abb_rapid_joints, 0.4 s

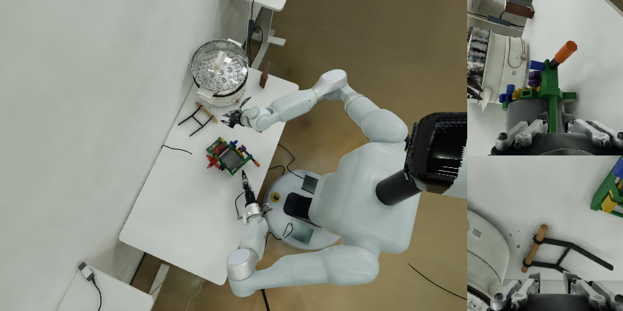R joints -16 48 -31 97 -83 29 -61, 626 -208 149, 66 -7 -75, 8 100 -2, 30. L joints -14 -59 123 -94 -6 9 -53, 422 1 59, 53 -78 -33, -34 16 -93, 18. Camera 390 213 1336, 9 -21 -97, -93 -37 0
T_ROB_R: MoveAbsJ [-15.8,47.5,-31.0,96.7,-82.9,28.6,-61.3], vmax, fine, tool0;
T_ROB_R: g_MoveTo 29.9;
T_ROB_L: MoveAbsJ [-13.9,-59.3,122.8,-94.5,-5.6,8.6,-52.6], vmax, fine, tool0;
T_ROB_L: g_MoveTo 17.8;

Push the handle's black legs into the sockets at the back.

T_ROB_R: MoveAbsJ [-13.4,56.4,-31.4,81.9,-86.0,23.9,-62.3], vmax, fine, tool0;
T_ROB_R: g_MoveTo 29.7;
T_ROB_L: g_MoveTo 17.0;
